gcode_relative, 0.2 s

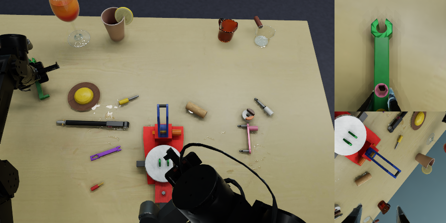R 278 -41 245, 61 31 -73, 50 56 66, 32. L 621 396 13, 46 20 -87, 39 -92 0, 14. Camera 158 -11 746, 42 0 -91, -1 -100 0

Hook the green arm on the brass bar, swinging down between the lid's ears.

T1 G91 G1 X0.0 Y0.0 Z0.0 A0.0 B0.0 C0.0 S31.6
T2 G91 G1 X-1.4 Y-0.1 Z11.5 A-0.1 B-0.1 C-0.1 S0.0
